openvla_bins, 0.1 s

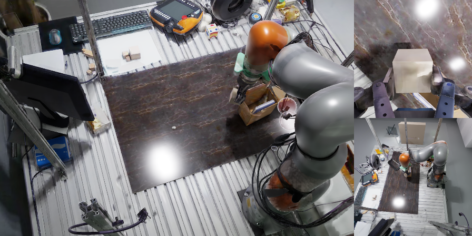R 267 -100 1350, -10 42 90, 24 -87 43, 51. Camera 1349, 7 -44 -89

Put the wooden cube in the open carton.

141 125 134 126 137 149 34
